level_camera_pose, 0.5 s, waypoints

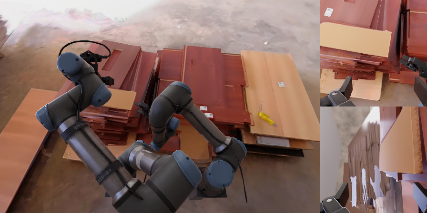R -166 1056 668, -87 9 49, 8 100 -4, 88. L -289 675 559, 0 89 46, 100 1 -1, 87. Camera 1285, 0 84 54, 100 0 0
R458764417413509549508600496088 L428669390500589546600501499087

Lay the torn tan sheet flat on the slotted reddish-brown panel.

done
